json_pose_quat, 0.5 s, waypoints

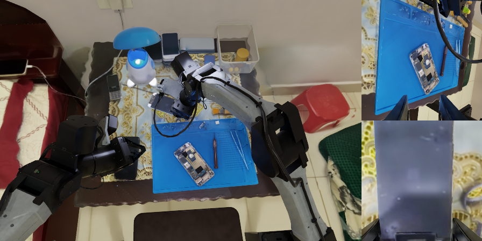R 449 -6 10, 13 29 -95, 91 -42 0, 62. L 255 118 150, 35 -61 -71, 12 -73 68, 29. Camera 74 15 731, 41 -3 -91, -6 -100 0
{"right": {"position": [0.449, -0.006, 0.010], "rotation": [0.088, -0.832, -0.531, -0.137], "gripper": 0.062}, "left": {"position": [0.255, 0.118, 0.150], "rotation": [0.349, 0.918, 0.118, 0.145], "gripper": 0.029}}

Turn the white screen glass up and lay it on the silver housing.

{"right": {"position": [0.449, -0.005, 0.010], "gripper": 0.053}, "left": {"gripper": 0.028}}
